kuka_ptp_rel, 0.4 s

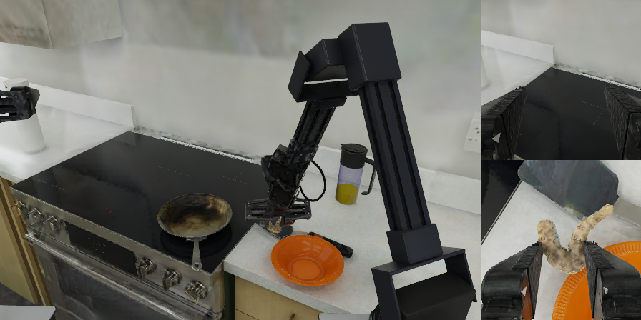R joints 23 33 32 47 -17 -32, 435 -155 82, 61 3 -79, 5 -100 1, 33. L joints 2 -53 67 2 -14 -1, 306 315 452, 100 6 -4, 6 -100 0, 66. Camera -290 -94 639, 89 3 -46, 3 -100 0

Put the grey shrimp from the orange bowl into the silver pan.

R: PTP_REL {A1 3.77, A2 3.17, A3 -6.48, A4 4.30, A5 -1.75, A6 -3.82}
R: GRIP(27.3)
